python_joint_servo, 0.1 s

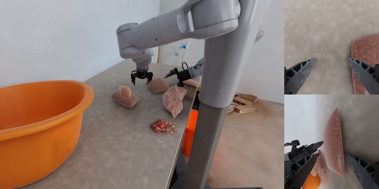R joints -83 -22 28 -104 139 -4 14, 365 -156 38, 68 58 -44, -34 -28 -90, 68. L joints 21 -73 12 -73 -104 37 29, 494 -34 20, 35 -24 -91, -58 -82 -1, 83. Camera -205 701 486, 60 -64 -47, -73 -68 0
right.servo_j([-1.454, -0.380, 0.497, -1.817, 2.419, -0.063, 0.246])
right.gripper.move(0.068)
left.servo_j([0.358, -1.266, 0.214, -1.280, -1.812, 0.638, 0.506])
left.gripper.move(0.083)

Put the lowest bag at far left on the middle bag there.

right.servo_j([-1.422, -0.426, 0.502, -1.800, 2.409, -0.062, 0.205])
left.servo_j([0.361, -1.264, 0.214, -1.283, -1.811, 0.637, 0.507])
